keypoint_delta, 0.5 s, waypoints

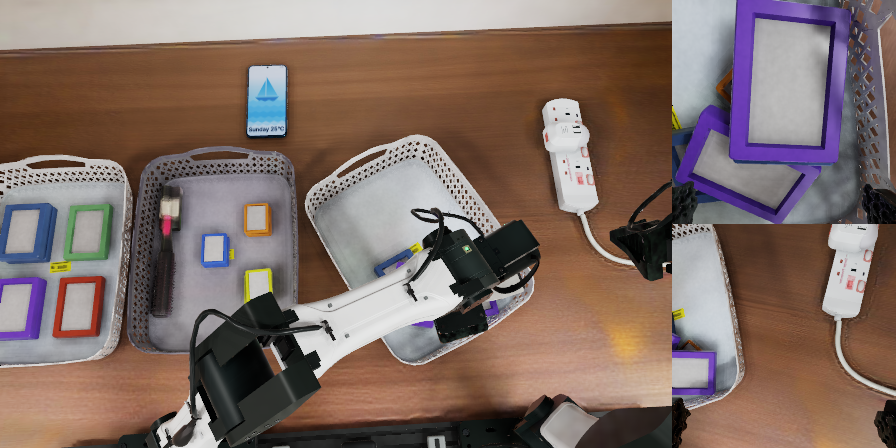R 391 644 241, -25 82 52, 95 11 28, 88. L 160 809 195, 13 98 12, 28 8 -96, 77. Camera 905, 0 93 36, 100 1 0

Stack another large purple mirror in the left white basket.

R500500500500500500500500501 L509514502491504499499497510
